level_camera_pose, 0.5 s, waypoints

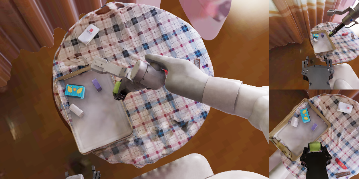R -52 1191 343, -36 93 12, 33 1 94, 43. L -158 1083 52, -20 58 79, 97 1 23, 70. Camera 1277, 0 96 28, 100 0 0
R487798336464593512533501594043 L460771263480558579597501523070

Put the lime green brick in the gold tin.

R475800325462593503508500600029
